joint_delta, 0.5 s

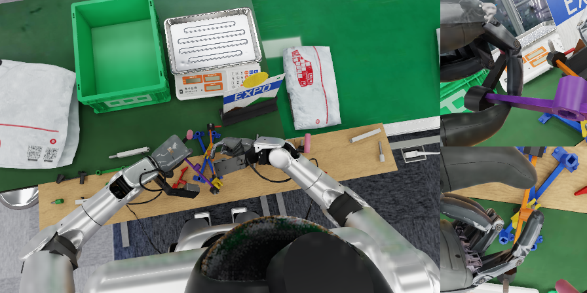R joints -25 -11 44 -86 24 38 2, 301 5 145, -47 55 -69, 87 42 -25, 25, tips 66 139 105, 67 143 131, 26 100 80, 23 99 84, 8 124 87. L joints -29 30 -59 -98 -60 -15 -6, 324 103 134, 23 -24 -94, -57 75 -33, 5, tips 35 -139 96, 21 -128 141, -11 -109 87, -17 -111 85, -26 -133 88. Camera 155 10 1008, 22 -3 -98, -13 -99 0

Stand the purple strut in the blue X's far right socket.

R653593341412273504799505t500500499i500500500 L474470472509479512465495t500500500i500500500
